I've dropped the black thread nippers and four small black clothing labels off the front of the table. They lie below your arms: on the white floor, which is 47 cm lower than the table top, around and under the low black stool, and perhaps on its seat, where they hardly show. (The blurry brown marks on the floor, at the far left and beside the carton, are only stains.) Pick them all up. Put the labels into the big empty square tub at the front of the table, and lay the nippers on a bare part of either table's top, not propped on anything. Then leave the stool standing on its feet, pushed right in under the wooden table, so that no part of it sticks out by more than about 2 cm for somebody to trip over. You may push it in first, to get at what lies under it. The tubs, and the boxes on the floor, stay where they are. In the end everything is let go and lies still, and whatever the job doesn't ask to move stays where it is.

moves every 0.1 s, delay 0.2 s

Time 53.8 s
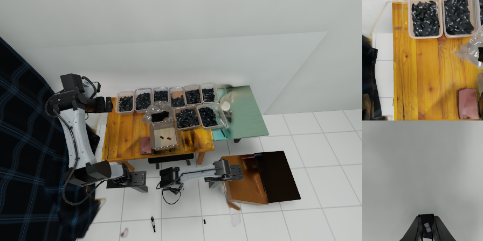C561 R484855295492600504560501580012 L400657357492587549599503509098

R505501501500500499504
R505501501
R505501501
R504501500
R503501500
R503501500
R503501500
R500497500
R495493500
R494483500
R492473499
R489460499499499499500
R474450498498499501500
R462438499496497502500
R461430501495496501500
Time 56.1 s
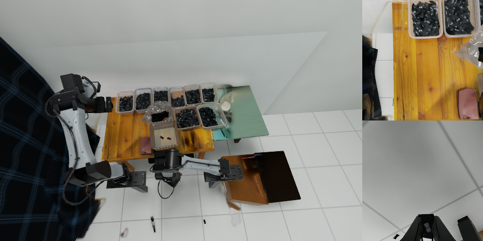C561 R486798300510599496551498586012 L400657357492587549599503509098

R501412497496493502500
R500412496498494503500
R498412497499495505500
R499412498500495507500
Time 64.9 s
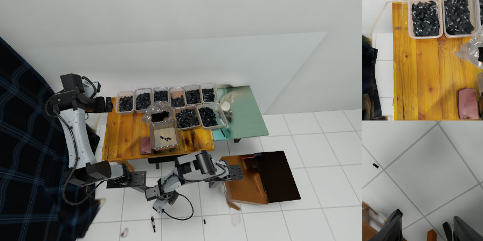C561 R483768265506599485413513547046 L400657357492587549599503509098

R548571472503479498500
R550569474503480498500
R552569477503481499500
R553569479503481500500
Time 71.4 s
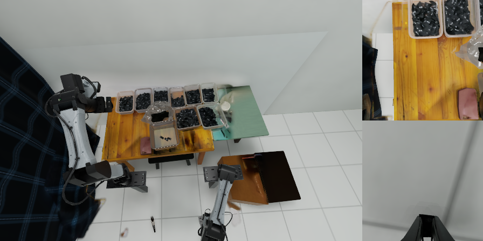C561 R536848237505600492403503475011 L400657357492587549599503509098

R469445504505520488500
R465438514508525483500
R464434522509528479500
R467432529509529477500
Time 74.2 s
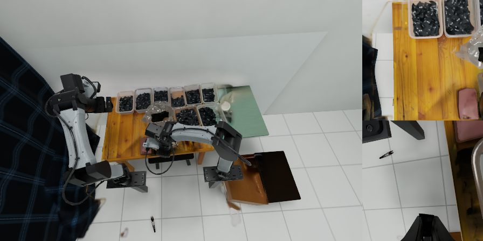C561 R469712323471595488512516598011 L400657357492587549599503509098

R498503556508523496500
R498516554507523494500
R498528549506522494500
R496534546506521496500
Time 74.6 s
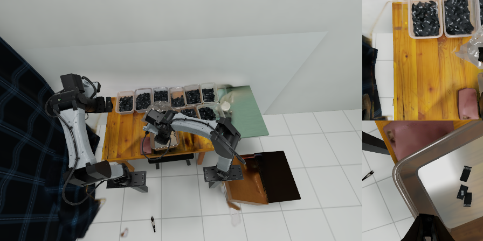C561 R469712340474597501534509594011 L400657357492587549599503509098

R494534538506517499500
R493534531506514501500
R495529521506509502500
R497527514505507501500
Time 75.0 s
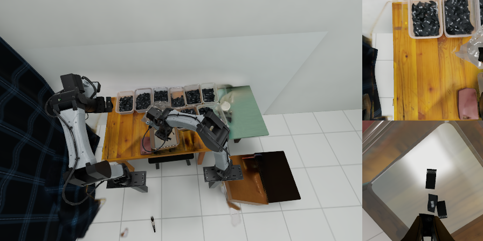C561 R470727352481598507551504586011 L400657357492587549599503509098

R497519509504505502500
R497513508504504502500
R498506507504503502500
R498502506503502502500
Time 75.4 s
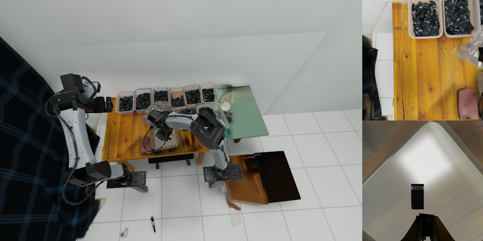C561 R470734353482598509554503584011 L400657357492587549599503509098

R499501505503502501523
R501501504502502500523
R501501503502502500514
R502501503
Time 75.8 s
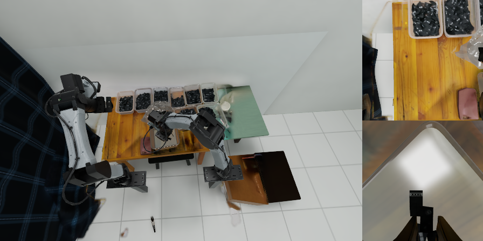C561 R469734354480598510554502584032 L400657357492587549599503509098

R502501503
R501500502
hold
hold
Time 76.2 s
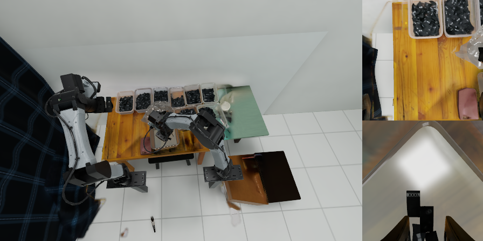C561 R470734354481598511555501584032 L400657357492587549599503509098

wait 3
R499491500
R499482500
R501467499
R501452499500501501500
R506441496501504502500 L508505497498502500500
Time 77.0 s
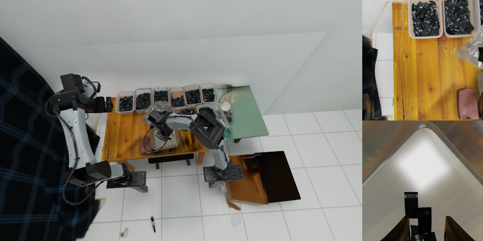C561 R470733355482598511555501583032 L400657357492587549599503509098

R512435494501506503500 L515510493496503500500
R523442494501508502500 L530520486492507500500
R530451495500510501500 L540527479489509499500
R545462503499515500500 L550534471486511500500
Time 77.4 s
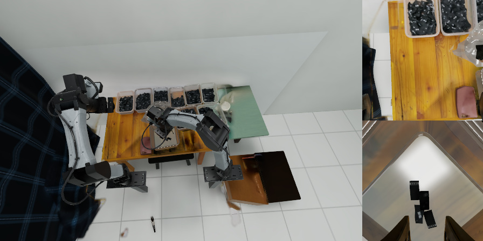C561 R472718354479597514560501580032 L406661357497589546600503502098

R558468510498518499500 L555540466484511500500
R572476514497521498500 L558545462482512501500
R578480515497523498500 L556546461482511501500
R579483511498523498517 L552546460482511502500
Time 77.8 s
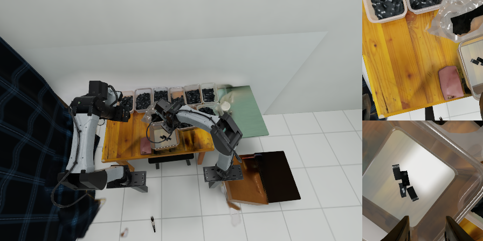C561 R487710359481597517573502568032 L424671350504594534599502483098

R577484509498523499517 L549546459483511503500
R577484507499523499526 L546547457484511504500
R577485507500523499517 L545547457485512504500
R576487504500522499526 L543549458486513504494
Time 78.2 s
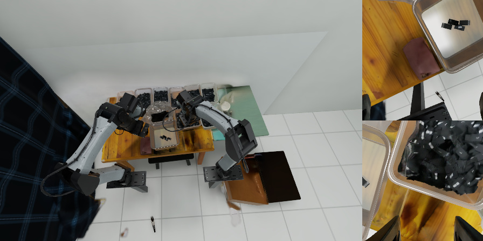C561 R513706365487597521590502544057 L442687337506599513593499463098

R575487503500522499518 L543551458485514503494
R567489501501518499522 L540554455484515503490
R559489499501515499513 L539555452483516501493
R545491496501510499508 L535557450482518500491
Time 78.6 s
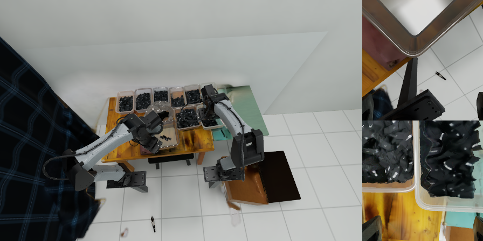C561 R539703369495596526599502513089 L455702323500600498583498444090

R536491496501507499500 L533559449482519499494
R523492494500503500500 L528562448482521498490
R515492494500501500500 L525564448483523496493
R506492493 L519565450484526495491
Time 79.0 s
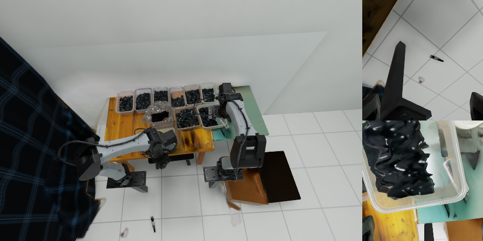C561 R554703370500596527600501497097 L466724306493598479566489426076

R500492494501497500500 L516566452486529493494
R498492494501496500500 L511565455488530490490
R497492494501496501500 L507564458490531489493
R497492493500496501500 L502561462491530487490
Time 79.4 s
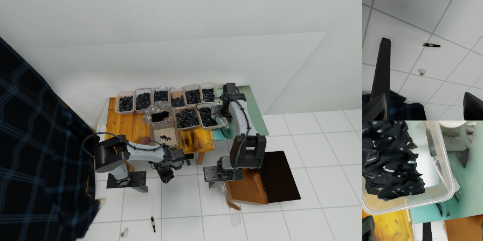C561 R556703370500596527600501495097 L468746293487594470542478412064

R497492493500496501500 L500559464492531487493
R497493494500497501500 L497557466492531486500
R498495497 L496555467491531485500
R498497499 L493555468490531485500
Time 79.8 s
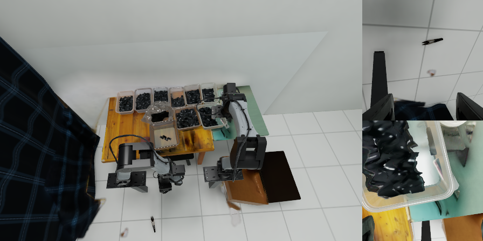C561 R556701368500596527600500498097 L467766283484593468511469405056

R499498501 L492554468490532484500
R499498502 L489555467489533483500
R499497503 L487555466488534483500
R500497503 L486556465488535482500
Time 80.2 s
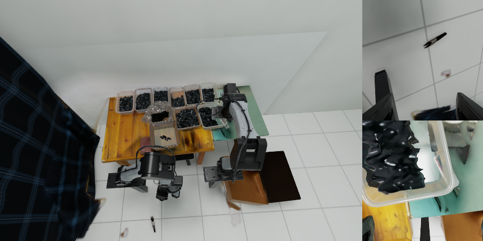C561 R555701367500597526600501499097 L463786275483592466478463410056

R500498503 L488556463488535481500
L489556461488537480500
L486555459488537480500
L481554458489537480500
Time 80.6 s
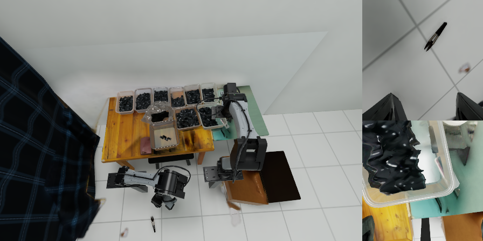C561 R555701368499596527600501499097 L460803266483592464446461425056

L477553457490537481500
L474553456491536481500
L473553455491535482500
L476548465492527485500
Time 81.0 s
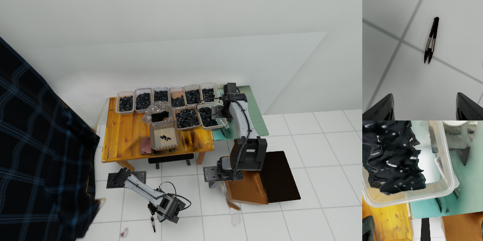C561 R555701368499596527600501499097 L453822252484592463415468458056

L480542475494520488500
L487530488497511492500
L492522496499506495500
L494514502500503498500
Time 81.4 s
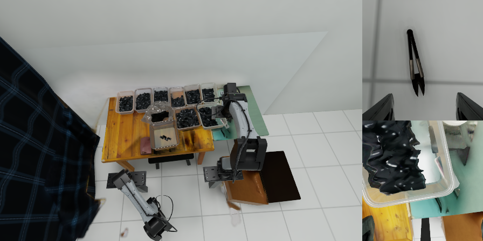C561 R555701368499596527600501499097 L447837240486590459403479485056

L494511505
L492507508
L491505509
L491504509
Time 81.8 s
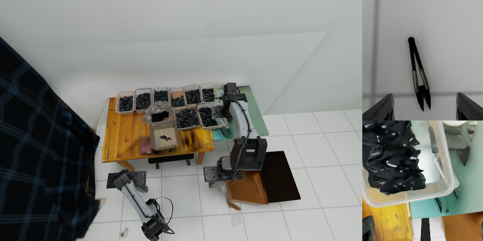C561 R555701368499596527600501499097 L447839238488590458403481487056

L491504509
L491504509
L492504508
L494502505
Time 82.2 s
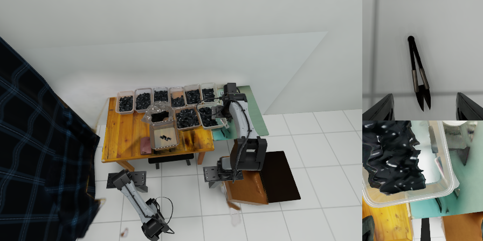C561 R555701368499596527600501499097 L446840239488590458403481487056

L497501502
hold
hold
hold
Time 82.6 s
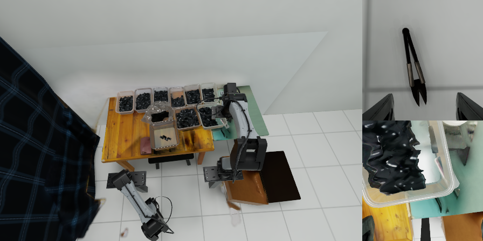C561 R555701368499596527600501499097 L445840240487590459403480488056

L500503498
L501507495500501499500
L502512492500502498492
L503515492501502498492
L503518494502502499492
L501520498503501500495
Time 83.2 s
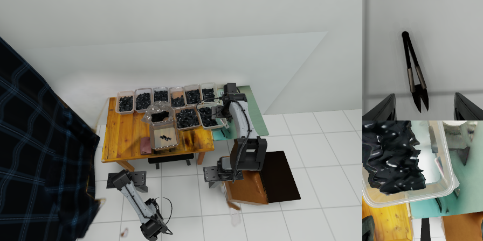C561 R555701368499596527600501499097 L446844237489590457402484491048

L499516501503501501500
L495515505504501502495
L495513506504501502500
L496513504504501502500
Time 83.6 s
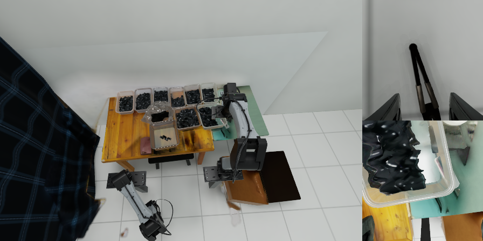C561 R555701368499596527600501499097 L447848235490590457401485492042

L497512504504501502500
L497511504504501502500
L497510505503501502500
L496509506503501502500
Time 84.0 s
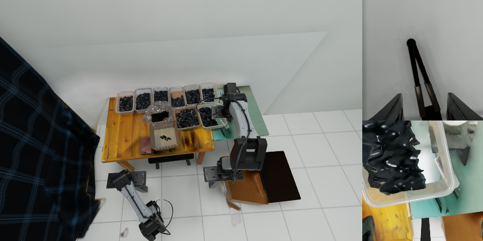C561 R555701368499596527600501499097 L447851235490590457401486492040

L495508506503500502500
L496507506503500502500
L497505504503500502500
L498504503503500502500
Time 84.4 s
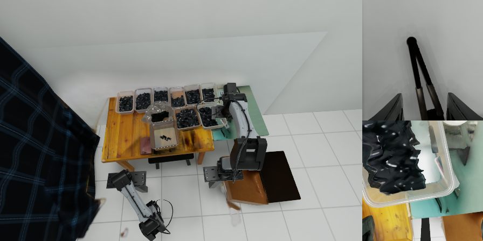C561 R555701368499596527600501499097 L447853236490590458401486493040

L498503503503500502500
L498503503503500502500
L498503503503500502500
L498502503
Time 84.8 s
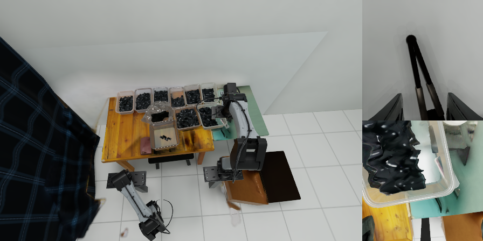C561 R555701368499596527600501499097 L447853236490590458401486493040

L498501502
hold
hold
L499501501501500501487
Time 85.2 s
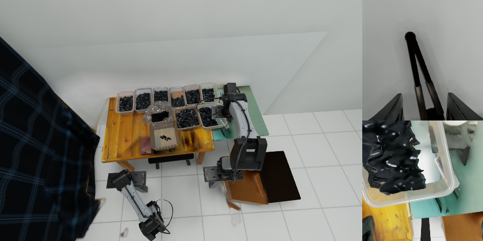C561 R555701368499596527600501499097 L447853236490591459401485493040

L499501501501500501487
L499501501501500501485
L500501500500500501491
L500501500500500500487
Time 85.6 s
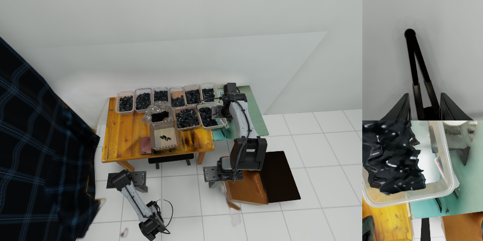C561 R555701368499596527600501499097 L446854237489591460401485493024

L500501499499500500491
L500501500499500500492
L500500500500500500493
L500500500500500500493
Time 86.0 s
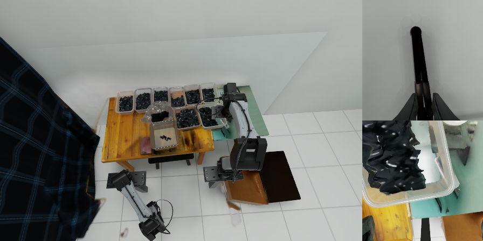C561 R555701368499596527600501499097 L446854236489591460401485493015

L500500500500500500494
hold
hold
hold
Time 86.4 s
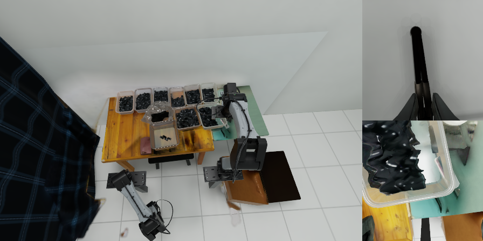C561 R555701368499596527600501499097 L446854236489591460401485493014

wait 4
L502496497
L504492495
L505483494
L505473494
L508467492
L514466487497500499490
L522459491496499500490
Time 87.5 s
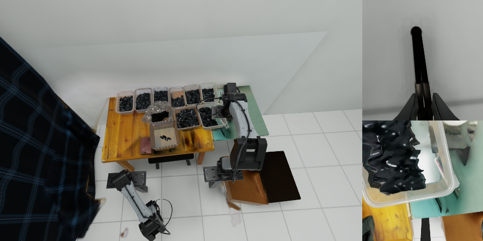C561 R555701368499596527600501499097 L444850240486592464402482492014

L526452499496498501490
L533439512496495504490
L537432519495495505490
L536428526494496506490
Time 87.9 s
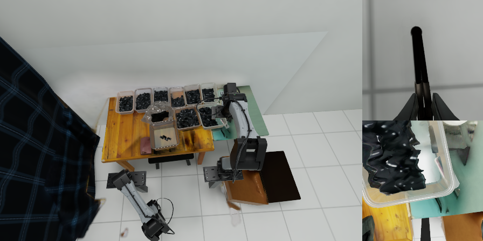C561 R555701368499596527600501499097 L452835243487592463403481486014

L532428530492497506490
L524429535492498506490
L517429538492498507490
L512428539493497506490
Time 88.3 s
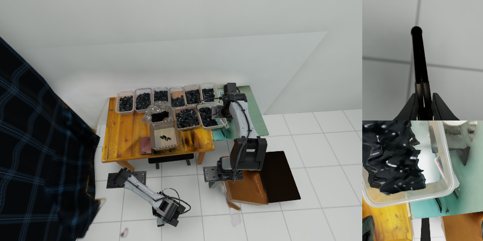C561 R555701368499596527600501499097 L466814255489590458406477476014

L509427538493497505490
L506425538494496505490
L503424537494495505490
L500424534494494505490
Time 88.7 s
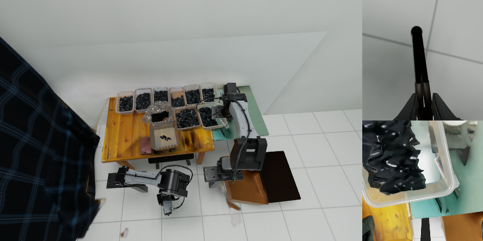C561 R555701368499596527600501499097 L475796267492589455408477469014

L496423531495492505490
L492423527495491506490
L490423525496490507490
L487422523496488507490
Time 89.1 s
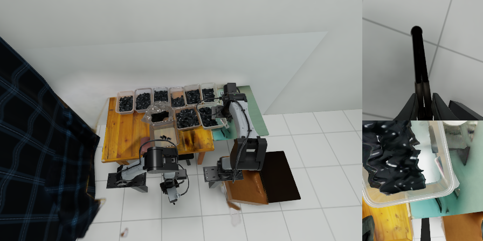C561 R555701368499596527600501499097 L482773281501589454411480460014

L486421523497486506490
L486419525498483505490
L486418526498480504490
L484420529499476503490
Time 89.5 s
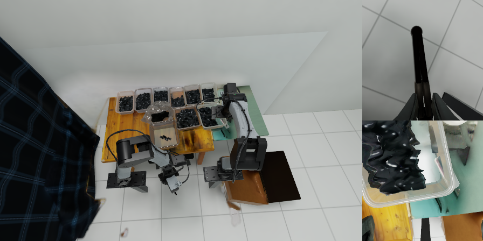C561 R555701368499596527600501499097 L483750292509589455417482447014

L481422531499473503490
L479426536498469502490
L478430540498466501490
L474438543498464500490
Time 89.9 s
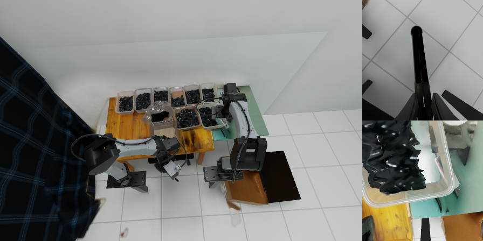C561 R555701368499596527600501499097 L481722308528589464436489424014

L472443544499463499490
L468454542499463499490
L466463541500463498490
L460477537500464499490
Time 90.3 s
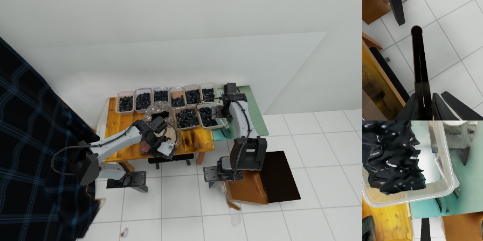C561 R555701368499596527600501499097 L473707326542588480470492405014

L457485535500464500490
L451496532501463501490
L446505530501462502490
L441517523501462503490
